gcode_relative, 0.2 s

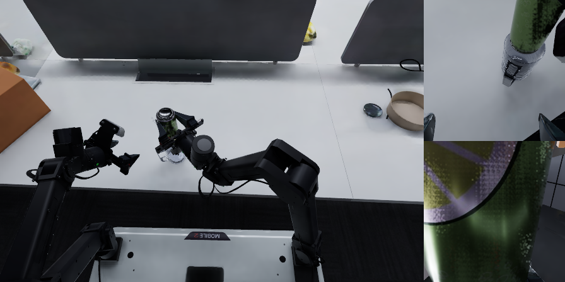R 345 127 230, 75 65 13, -66 75 1, 58. L 257 251 182, 64 -41 -65, -52 -85 1, 88. Camera -139 -45 833, 55 4 -83, 3 -100 -3

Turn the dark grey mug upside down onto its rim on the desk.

T1 G91 G1 X-2.4 Y-19.6 Z12.1 A-4.3 B-1.0 C0.1 S46.2
T2 G91 G1 X1.9 Y-2.6 Z-1.0 A1.0 B1.1 C-1.6 S87.8
